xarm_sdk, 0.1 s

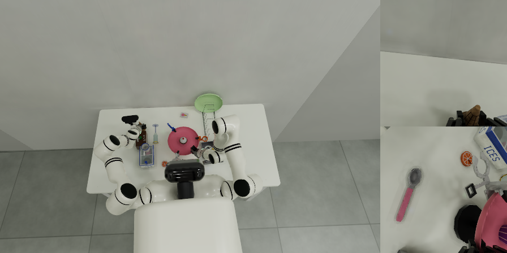R 323 -59 115, 43 32 -84, 67 51 54, 6. L 554 267 82, 64 -1 -77, 3 -100 5, 25. Camera -187 -10 1438, 46 -3 -89, -9 -100 -1
right.set_servo_cartesian([323.2, -58.6, 115.1, 147.5, 0.4, 127.0])
right.set_gripper_position(77)
left.set_servo_cartesian([553.6, 266.5, 82.5, 176.5, -39.5, 4.2])
left.set_gripper_position(315)

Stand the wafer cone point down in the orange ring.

right.set_servo_cartesian([323.2, -58.5, 115.1, 147.5, 0.5, 126.9])
right.set_gripper_position(0)
left.set_servo_cartesian([564.4, 257.8, 108.5, 165.2, -37.0, 17.7])
left.set_gripper_position(295)
